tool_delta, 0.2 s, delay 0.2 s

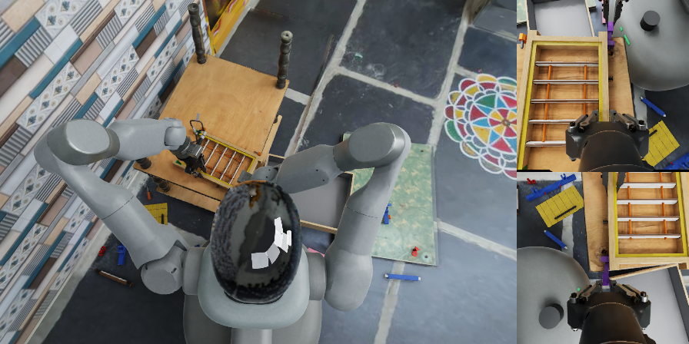R -20 1155 329, -20 98 9, 42 0 91, 13. L -199 1156 433, 22 97 -11, -42 -1 -91, 20. Camera 1533, 2 93 36, 100 -2 0

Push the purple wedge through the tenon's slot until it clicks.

R506501500500501500487 L501501500500500500480
